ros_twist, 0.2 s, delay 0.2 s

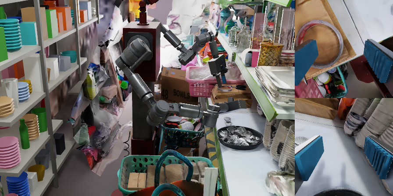R 510 -173 126, 49 82 -31, 84 -34 43, 53. L 447 138 162, 29 -3 -96, -42 -90 -10, 62. Base. Camera 249 -1894 792, -12 93 -34, 99 13 0

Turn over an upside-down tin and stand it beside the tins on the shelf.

right_twist: {linear: {x: -0.012, y: -0.143, z: -0.094}, angular: {x: -0.44, y: 0.54, z: 0.16}}
right_gripper: {position: 0.054}
left_twist: {linear: {x: -0.001, y: -0.002, z: 0.001}, angular: {x: 0.00, y: 0.00, z: 0.00}}
left_gripper: {position: 0.062}
cmd_vel: {linear: {x: 0.000, y: 0.000}, angular: {z: 0.00}}
